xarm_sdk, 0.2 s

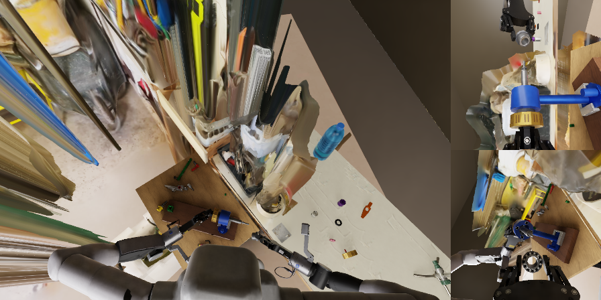R 232 -126 103, 49 86 -14, 23 -28 -93, 36. L 318 85 98, 59 -81 -1, -1 0 -100, 24. Camera 37 12 1202, 47 2 -88, 5 -100 1
right.set_servo_cartesian([231.5, -126.4, 103.2, -98.4, -19.4, -27.0])
right.set_gripper_position(430)
left.set_servo_cartesian([318.0, 84.8, 98.3, -90.5, -0.5, -144.1])
left.set_gripper_position(290)

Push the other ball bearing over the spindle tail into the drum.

right.set_servo_cartesian([236.2, -128.3, 101.5, -96.3, -15.3, -30.7])
right.set_gripper_position(0)
left.set_servo_cartesian([318.1, 85.0, 98.3, -90.4, -0.6, -144.2])
left.set_gripper_position(0)
